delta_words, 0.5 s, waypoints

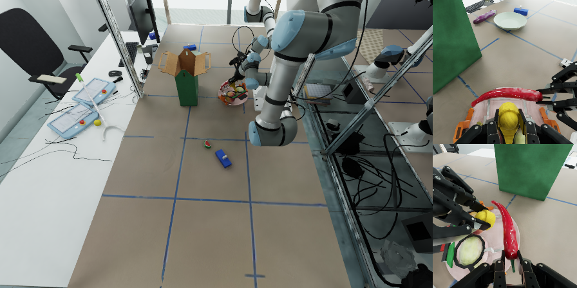R 160 900 1221, -54 79 -28, -43 3 90, 25. L 119 871 1138, -34 84 42, 78 0 62, 40. Camera 996, 1 83 57, 100 -1 0

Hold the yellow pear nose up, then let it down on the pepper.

R right 10 down 21 near 22 tipaway 1 close 25 L right 0 tipaway 0 close 40
